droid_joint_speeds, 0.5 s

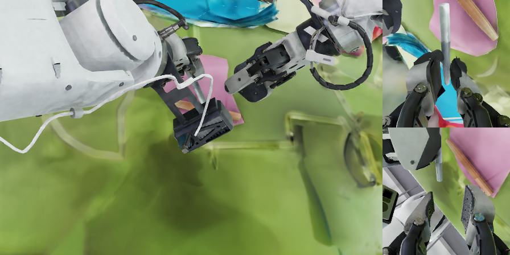R joints 16 -75 -50 -67 69 -17 55, 407 -15 90, -31 59 -74, 37 -65 -67, 36. L joints 7 -47 18 -100 106 -22 -2, 436 56 68, 32 -57 -75, -37 66 -66, 8. Camera 137 222 699, 30 -26 -92, 3 -96 28

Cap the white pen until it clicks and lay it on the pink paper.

[0.64, 0.43, -0.25, -0.79, -1.18, 0.07, -0.53, 0.70, 0.06, -0.43, -0.32, 0.30, -1.43, -0.68, -1.03, 1.00]
